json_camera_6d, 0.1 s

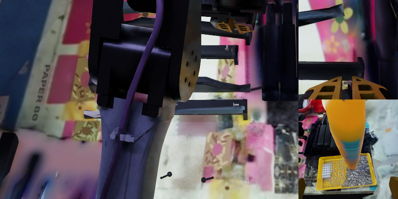R 322 -23 442, 20 -37 91, 98 1 -21, 93. L 137 -117 881, 21 46 86, 95 12 -30, 7. Camera 714, -18 -56 -81
{"right": {"position": [0.322, -0.023, 0.442], "rotation": [-0.069, -0.929, -0.362, 0.978, 0.008, -0.207], "gripper": 0.093}, "left": {"position": [0.137, -0.117, 0.881], "rotation": [0.238, -0.882, 0.407, 0.948, 0.119, -0.296], "gripper": 0.007}}

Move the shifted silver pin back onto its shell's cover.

{"right": {"position": [0.322, -0.023, 0.442], "rotation": [-0.070, -0.929, -0.363, 0.978, 0.007, -0.207], "gripper": 0.093}, "left": {"position": [0.135, -0.127, 0.869], "rotation": [0.239, -0.889, 0.390, 0.944, 0.118, -0.308], "gripper": 0.003}}
